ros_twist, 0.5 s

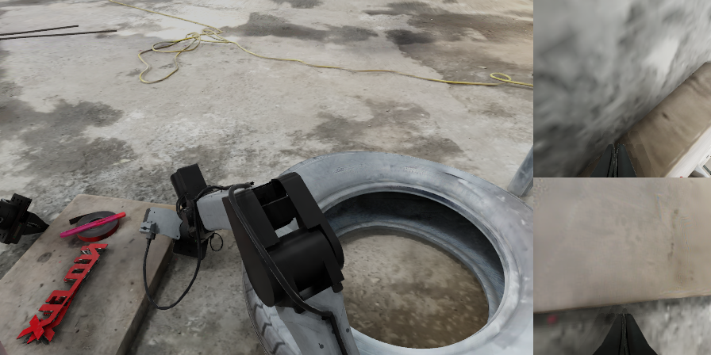R 430 176 17, 38 47 -80, 89 4 45, 1. L 417 502 12, 48 -44 -76, 78 -19 60, 3. Camera -126 -109 630, 79 15 -59, 18 -98 0

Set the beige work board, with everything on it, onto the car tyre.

right_twist: {linear: {x: -0.013, y: 0.017, z: 0.004}, angular: {x: 0.00, y: 0.00, z: 0.04}}
right_gripper: {position: 0.001}
left_twist: {linear: {x: 0.002, y: -0.021, z: 0.003}, angular: {x: -0.03, y: 0.00, z: -0.02}}
left_gripper: {position: 0.002}
